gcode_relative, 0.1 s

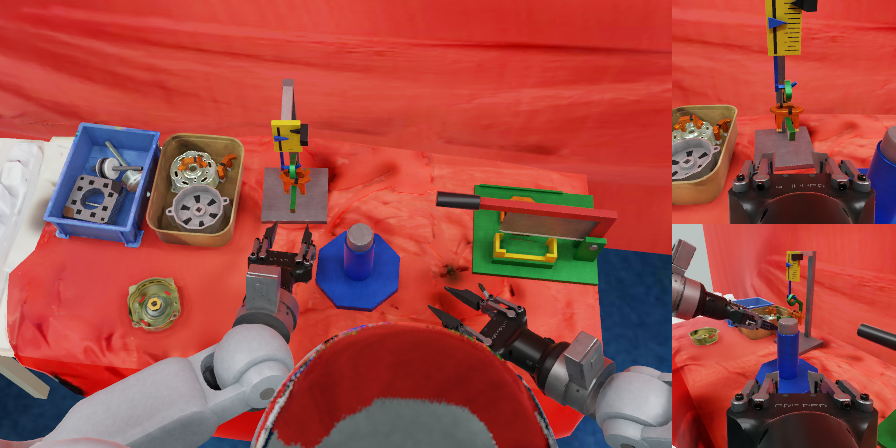R 374 -81 127, 54 77 -33, 82 -57 0, 35. L 481 151 92, 89 -1 -46, -1 -100 0, 45. Camera -33 21 1107, 46 5 -89, 12 -99 0

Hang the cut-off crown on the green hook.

T1 G91 G1 X0.0 Y0.0 Z0.0 A0.0 B0.0 C0.0 S34.0
T2 G91 G1 X-1.8 Y0.3 Z0.6 A0.0 B0.0 C0.0 S46.0
